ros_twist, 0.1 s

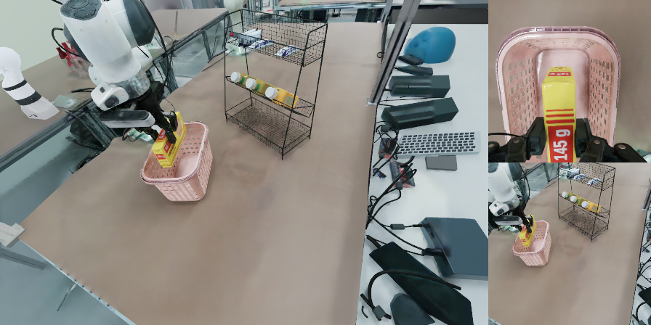R 359 -226 240, -7 9 -99, -93 -36 4, 29. Camera 845 -544 655, -36 56 -75, 90 42 -12

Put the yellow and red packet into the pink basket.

twist: {linear: {x: -0.003, y: 0.002, z: -0.082}, angular: {x: 0.00, y: 0.00, z: 0.00}}
gripper: {position: 0.000}
